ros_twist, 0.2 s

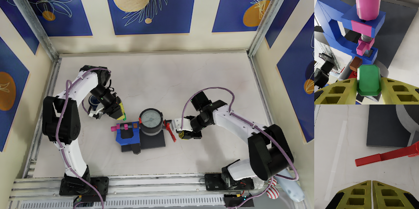R 188 -113 87, -10 56 -82, 98 18 0, 0. L 277 143 129, -33 -53 -78, 89 12 -45, 25. Camera -175 -7 977, 51 0 -86, -3 -100 -1

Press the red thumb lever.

right_twist: {linear: {x: 0.000, y: 0.000, z: 0.000}, angular: {x: 0.00, y: 0.00, z: 0.00}}
right_gripper: {position: 0.000}
left_twist: {linear: {x: -0.001, y: 0.000, z: -0.004}, angular: {x: -0.03, y: 0.01, z: 0.02}}
left_gripper: {position: 0.000}
